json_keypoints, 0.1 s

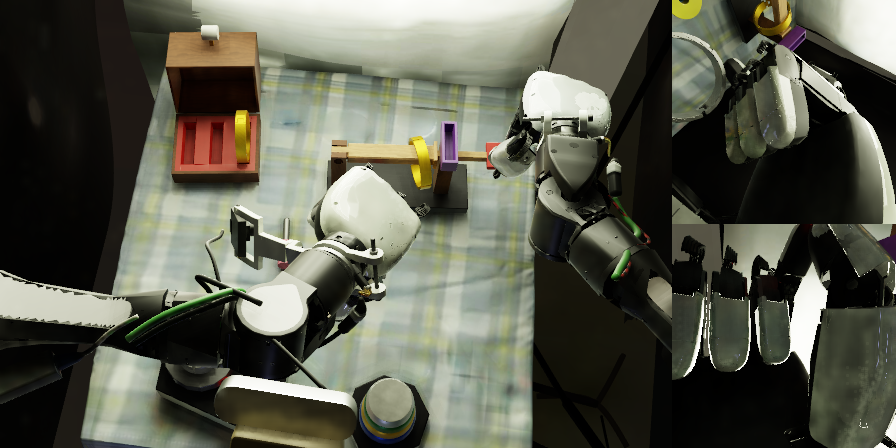R 556 -201 109, 33 67 -67, -89 45 1, 0, tips 42 83 63, 45 58 67, 27 75 4, 41 71 -10, 53 70 -27. L 382 -34 145, 4 -3 -100, 88 -48 5, 65, tips 15 -117 84, 16 -26 86, 19 -74 17, 37 -73 8, 51 -74 -6. Camera 11 -50 1016, 43 4 -90, 8 -100 0
{"right": {"points": [516.4, -280.6, 189.5, 564.7, -205.0, 109.2, 546.8, -196.0, 109.4], "thumb": [42.5, 83.1, 62.6], "index": [45.2, 57.8, 67.3], "middle": [26.8, 74.7, 4.2], "ring": [41.4, 71.2, -10.3], "little": [52.7, 69.5, -26.8]}, "left": {"points": [376.5, -29.8, 264.8, 419.0, -54.4, 147.3, 344.5, -13.5, 142.7], "thumb": [15.3, -117.0, 83.7], "index": [15.9, -25.7, 86.0], "middle": [19.2, -73.6, 17.3], "ring": [36.8, -73.4, 8.1], "little": [51.2, -74.5, -6.1]}}

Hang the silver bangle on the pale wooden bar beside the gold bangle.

{"right": {"points": [516.4, -280.5, 189.5, 564.6, -204.9, 109.1, 546.8, -196.0, 109.3], "index": [45.1, 58.6, 66.9]}, "left": {"points": [412.4, -5.6, 267.5, 448.0, -33.4, 150.2, 379.2, -3.6, 146.3], "thumb": [15.1, -117.7, 83.7], "index": [15.8, -25.6, 86.0]}}
